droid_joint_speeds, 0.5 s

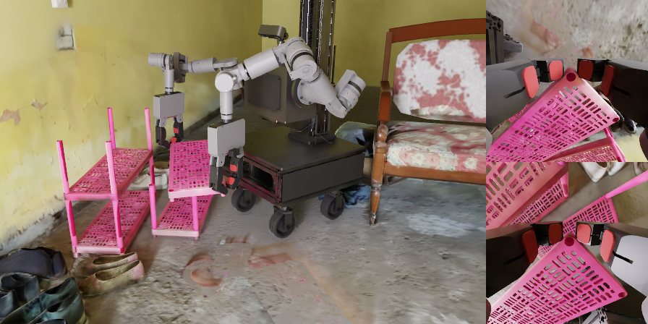R joints -15 38 40 -102 82 118 115, 373 -440 343, 4 -3 -100, -94 -33 -3, 3. L joints -44 85 56 -79 30 -65 34, 417 209 345, 1 0 -100, 95 30 1, 3. Camera 1239 1547 1042, -52 -78 -34, -83 56 0

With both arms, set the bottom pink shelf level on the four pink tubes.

[-0.03, -0.19, 0.03, -0.08, 0.08, -0.03, -0.03, 1.00, 0.04, 0.12, -0.04, 0.13, -0.06, -0.05, 0.01, 1.00]
